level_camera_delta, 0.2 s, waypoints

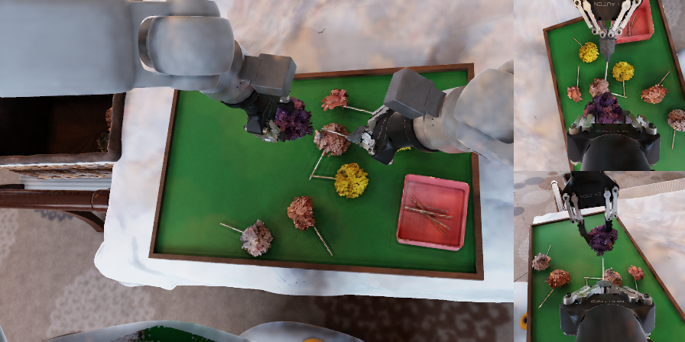R -50 706 278, -59 76 26, 41 0 91, 1. L -148 695 307, 16 99 5, -30 9 -95, 42. Camera 914, -27 91 31, 96 28 0

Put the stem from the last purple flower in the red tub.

R508500497500500500499 L500500500500500500458
